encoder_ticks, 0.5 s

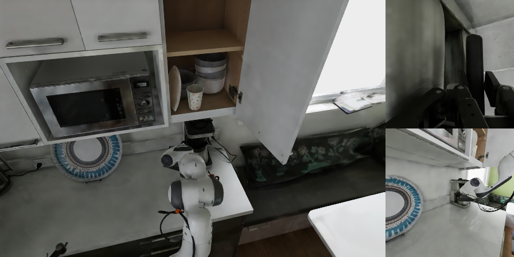R joints -20 22 16 -105 -101 161 112, 777 -64 142, 77 -34 -55, 45 89 9, 21. Camera -340 73 1254, 75 -14 -64, -19 -98 0
1825,2302,2227,859,903,3883,3324,21

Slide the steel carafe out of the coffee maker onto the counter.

1827,2308,2227,867,919,3880,3292,0
